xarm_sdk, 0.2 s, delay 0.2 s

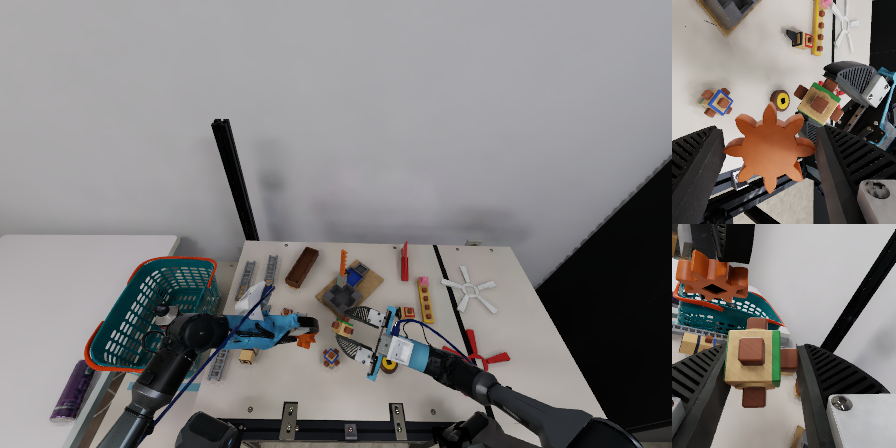R 198 -1 217, 38 93 -2, 84 -34 42, 43. L 170 92 242, 30 -67 -68, -1 -71 70, 60. Camera -87 36 853, 70 -2 -71, 1 -100 3
right.set_servo_cartesian([198.3, -1.0, 216.8, 92.4, -65.2, 155.6])
right.set_gripper_position(383)
left.set_servo_cartesian([170.0, 91.7, 242.2, 133.9, -12.8, 12.2])
left.set_gripper_position(538)

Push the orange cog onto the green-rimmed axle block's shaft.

right.set_servo_cartesian([197.1, -0.9, 219.1, 90.9, -65.2, 157.1])
right.set_gripper_position(0)
left.set_servo_cartesian([184.3, 73.7, 262.0, 128.2, -15.3, 8.3])
left.set_gripper_position(169)
